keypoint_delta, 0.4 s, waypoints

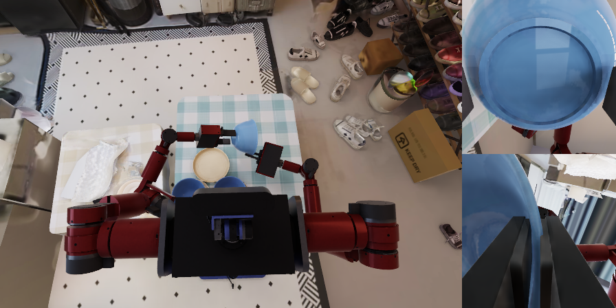R 83 1113 418, -93 9 35, -31 25 -92, 4. L -4 1060 478, 96 27 11, 27 -96 4, 78. Camera 1328, 0 94 35, 100 0 0

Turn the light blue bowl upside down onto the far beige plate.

R500500500499501496501499504 L508502501489539499511462503
